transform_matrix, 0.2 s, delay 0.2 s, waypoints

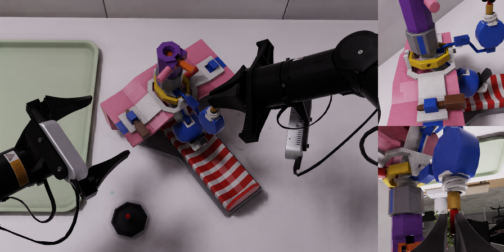R 325 -32 217, 10 80 -60, -98 19 9, 5. L 283 137 197, 60 -74 -31, -80 -59 -15, 98. Camera -28 -8 864, 43 2 -90, 2 -100 -1
right matrix: -0.187 -0.977 0.105 0.325 -0.574 0.195 0.796 -0.032 -0.797 0.089 -0.597 0.217; gripper: 0.005
left matrix: 0.074 -0.797 0.599 0.283 -0.340 -0.585 -0.736 0.137 0.937 -0.149 -0.315 0.197; gripper: 0.098

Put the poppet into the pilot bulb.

right matrix: -0.183 -0.978 0.099 0.323 -0.587 0.190 0.787 -0.034 -0.789 0.086 -0.608 0.208; gripper: 0.000
left matrix: 0.085 -0.795 0.600 0.282 -0.339 -0.589 -0.733 0.138 0.937 -0.142 -0.320 0.196; gripper: 0.099
